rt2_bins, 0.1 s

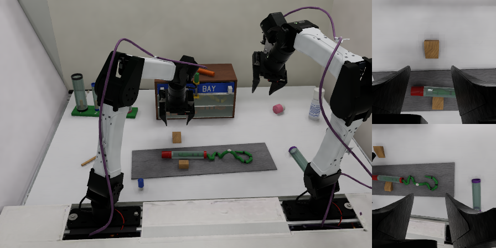R 301 -182 246, 54 15 -83, -1 -98 -19, 53. L 370 92 89, 49 2 -87, 1 -100 -1, 68. Camera -765 120 822, 83 -5 -55, -5 -100 0

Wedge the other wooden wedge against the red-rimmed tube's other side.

0 128 128 128 128 128 128 110 128 128 125 129 129 128 76
